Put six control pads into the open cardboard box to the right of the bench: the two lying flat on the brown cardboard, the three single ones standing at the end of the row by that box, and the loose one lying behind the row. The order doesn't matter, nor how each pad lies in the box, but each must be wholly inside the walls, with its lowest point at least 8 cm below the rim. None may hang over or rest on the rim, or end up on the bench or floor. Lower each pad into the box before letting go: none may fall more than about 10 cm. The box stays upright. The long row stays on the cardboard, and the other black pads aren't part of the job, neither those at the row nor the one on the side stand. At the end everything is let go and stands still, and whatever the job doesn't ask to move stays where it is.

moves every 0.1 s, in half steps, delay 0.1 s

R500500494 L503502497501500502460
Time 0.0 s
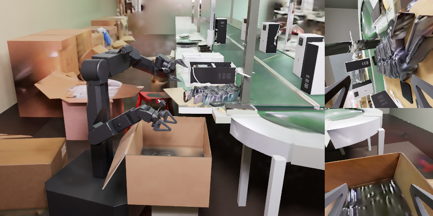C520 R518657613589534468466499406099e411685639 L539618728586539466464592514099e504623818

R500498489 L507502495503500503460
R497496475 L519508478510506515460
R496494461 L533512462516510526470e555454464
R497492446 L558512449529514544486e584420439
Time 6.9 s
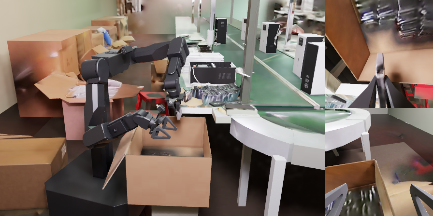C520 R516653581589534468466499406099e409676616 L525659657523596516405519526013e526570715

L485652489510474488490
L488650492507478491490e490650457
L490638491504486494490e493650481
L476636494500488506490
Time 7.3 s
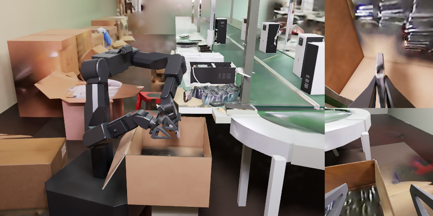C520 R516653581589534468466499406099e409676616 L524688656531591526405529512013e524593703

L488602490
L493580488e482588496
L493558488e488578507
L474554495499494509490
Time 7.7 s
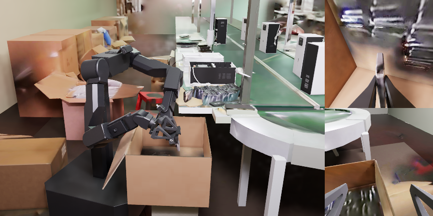C520 R516653581589534468466499406099e409676616 L524706655532591526405530511013e522611702

L490526495
L497510493
L495506491e498522505
L493506492e498522505
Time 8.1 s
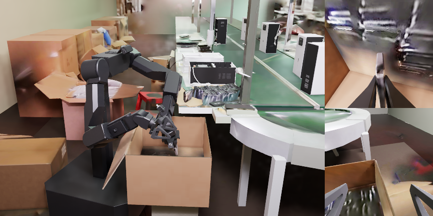C520 R516653581589534468466499406099e409676616 L523710656530591527405529510013e521617703

L483512496498496507514
L492512501500496504512
L494510500499496503510
L494508500
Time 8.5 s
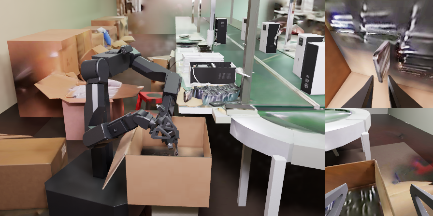C520 R516653581589534468466499406099e409676616 L522710655530592526405529510023e521619703

L496504500
hold
hold
hold
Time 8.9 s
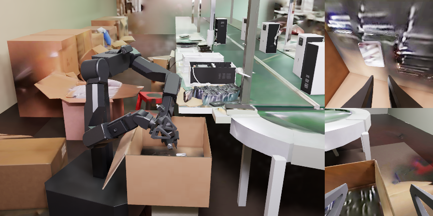C520 R516653581589534468466499406099e409676616 L522711654529592526404528509023e520620703

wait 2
L498494501500500500511
L498488501500500500511
L499456503500502500506
L498422501
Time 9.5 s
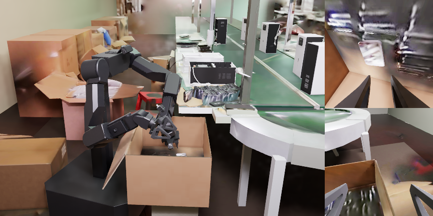C520 R516653581589534468466499406099e409676616 L522710656529592528404527508033e521618704

L500378496497508503500
L506350493493512505500
L503340497488520509500
L498342501488526513500
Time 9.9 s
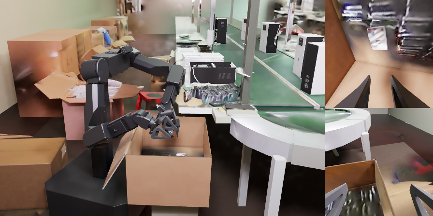C520 R516653581589534468466499406099e409676616 L522689657525593526403523511033e527605710

L498342505486528514500e523372555
L500342506486528514500e513368557
L513340523487530511500
L514350537485528516500
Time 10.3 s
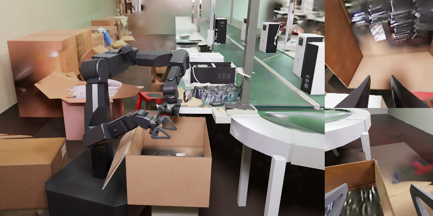C520 R516653581589534468466499406099e409676616 L522660659516598515405511528033e532583723

L528372569487526516500
L537384587485526512500e493408624
L542414606487520511500e487420631
L554434623493516505500
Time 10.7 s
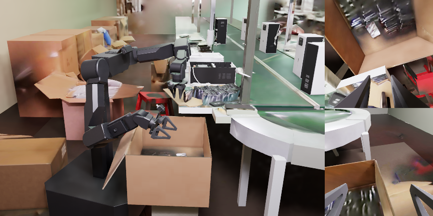C520 R516653581589534468466499406099e409676616 L527636672503600502411502545033e534570746

L545472620498510505500
L541490611501504502500
L524504587e478474566
L522510571e475466548
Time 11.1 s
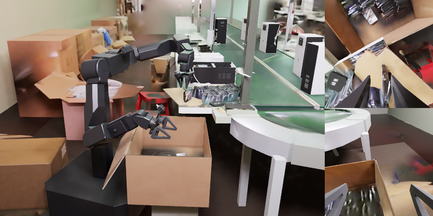C520 R516653581589534468466499406099e409676616 L536631695498600499414499551033e532565769

L516510549504502494500
L506514528
L496514512e492480496
L491510505e491474488
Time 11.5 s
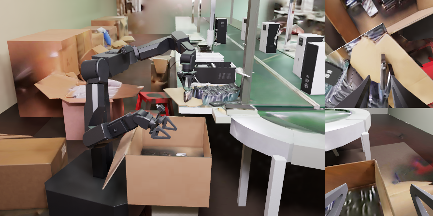C520 R516653581589534468466499406099e409676616 L540633703499600498413500550033e529563775

L496498508505504496500
L495490498502504495500
L494492496500504496500
L494492496501506497500
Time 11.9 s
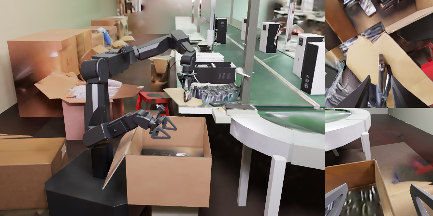C520 R516653581589534468466499406099e409676616 L540635704498600499413499549033e529561775

L495492498
L497494497
L494498496
L495500498
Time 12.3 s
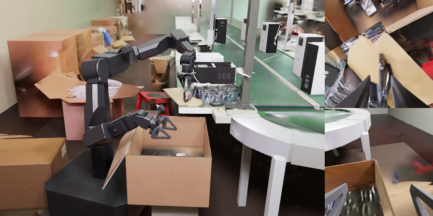C520 R516653581589534468466499406099e409676616 L540634704499600499414500551033e528560775

hold
hold
hold
L500510500
L498520501
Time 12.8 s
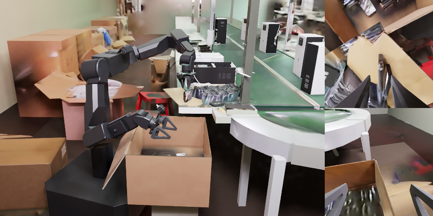C520 R516653581589534468466499406099e409676616 L540634704499600500414500551033e529560774

L497544503500502500500
L495562504
L487568505502502506500
L491556505
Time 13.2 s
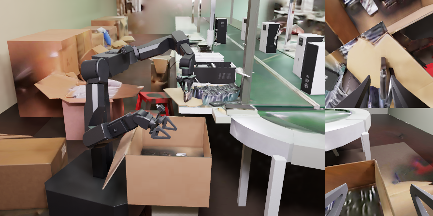C520 R516653581589534468466499406099e409676616 L540641704502600499415502552033e530563774

L493534505
L495522504
L497514503
L497514503
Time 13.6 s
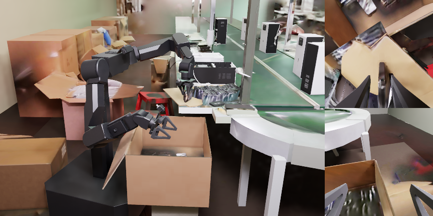C520 R516653581589534468466499406099e409676616 L540645704502600500415502553033e531566773

L497514503
L497514503
L499508503
L501502502
L500502500501498502467
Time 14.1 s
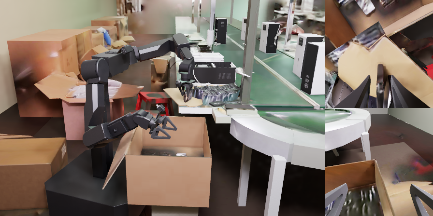C520 R516653581589534468466499406099e409676616 L539646704500600500415500553033e531567773

L500502500500498500467
L503502501500498500482
L498502501501500502489
L498502501501500502489
